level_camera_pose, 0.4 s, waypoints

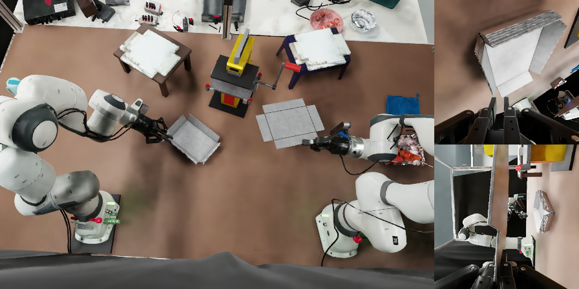R 380 1080 409, -99 -6 8, -6 100 0, 3. L -193 1169 458, 79 54 -28, 56 -46 69, 14. Camera 1286, 2 94 35, 100 -2 0
R595770352401494508494600500003 L452792364579554472556454569014

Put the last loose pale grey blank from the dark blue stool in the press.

R557770350400497508498600503000 L463778361581556482557434550024
